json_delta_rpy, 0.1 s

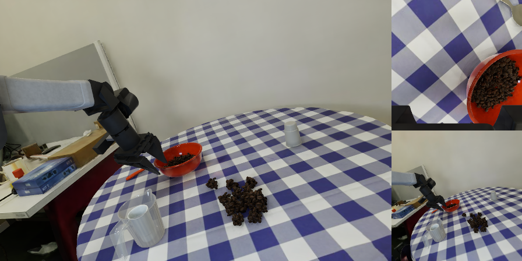R 540 51 81, 29 0 -96, 96 0 29, 39. Camera 140 -404 339, 76 57 -31, 49 -82 -30

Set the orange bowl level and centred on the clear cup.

{"arm": {"position": {"x": 0.9, "y": 0.0, "z": -2.9}, "rotation": {"roll": -0.2, "pitch": -0.4, "yaw": 1.0}}}
